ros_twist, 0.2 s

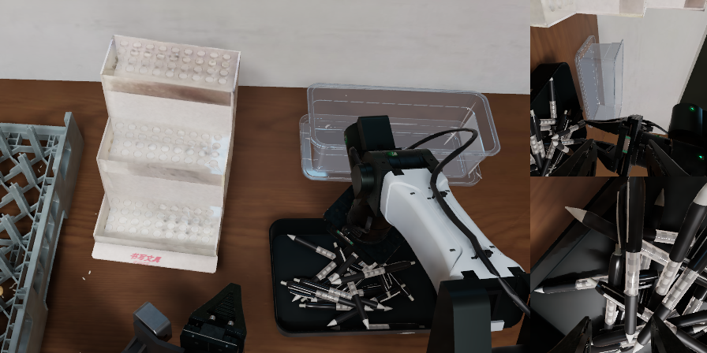R 388 -226 94, 14 -4 -99, -69 -72 -7, 34. L 273 -42 174, 93 -32 -16, 17 1 98, 29. Camera 2 -7 879, 53 -10 -84, -4 -100 9

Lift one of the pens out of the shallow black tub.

right_twist: {linear: {x: 0.001, y: -0.003, z: 0.002}, angular: {x: 0.00, y: -0.01, z: -0.01}}
right_gripper: {position: 0.034}
left_twist: {linear: {x: 0.000, y: 0.001, z: 0.001}, angular: {x: 0.00, y: 0.00, z: 0.00}}
left_gripper: {position: 0.028}
